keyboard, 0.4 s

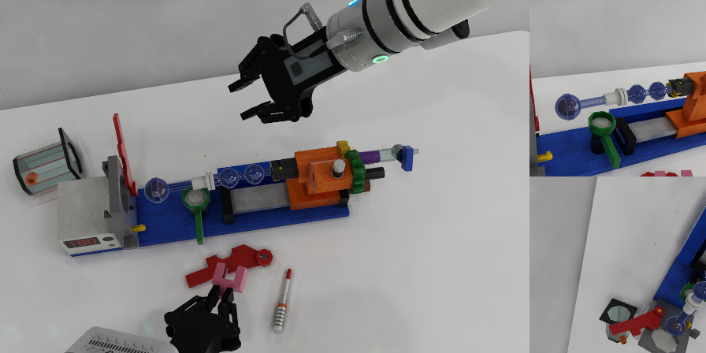R -18 524 363, -67 74 8, 40 45 -80, 25. L -53 696 194, 31 51 80, 95 -18 -25, 10. Camera 785, 0 89 46, 100 0 0

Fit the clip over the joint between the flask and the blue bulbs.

L> a10 r32 w27 k5 q10 l10 x10
